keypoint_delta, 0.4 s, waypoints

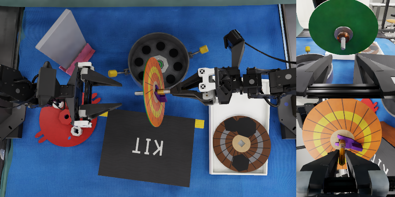R 53 575 143, -95 30 1, 30 95 -2, 9. L -84 601 141, 100 -1 0, 0 -1 -100, 41. Camera 792, -2 98 21, 100 2 0

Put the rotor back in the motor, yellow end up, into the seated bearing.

R501506499504510499499493500 L500501500501499496500499505
